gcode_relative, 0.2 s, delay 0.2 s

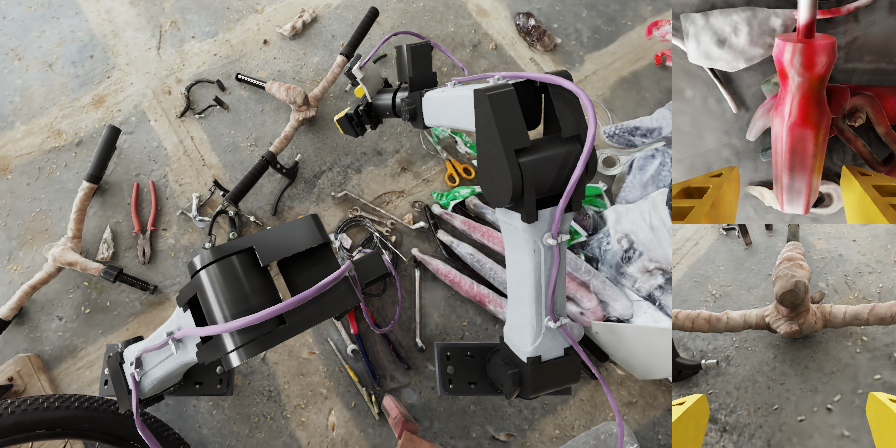R 526 -31 149, 36 72 -60, 85 -52 -11, 78. L 130 5 23, 0 0 -100, -75 -66 0, 48. Camera 84 0 799, 26 0 -97, 0 -100 0

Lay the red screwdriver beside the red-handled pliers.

T1 G91 G1 X0.0 Y0.0 Z0.0 A0.0 B0.0 C0.0 S78.8
T2 G91 G1 X0.0 Y0.0 Z0.0 A0.0 B0.0 C0.0 S46.5
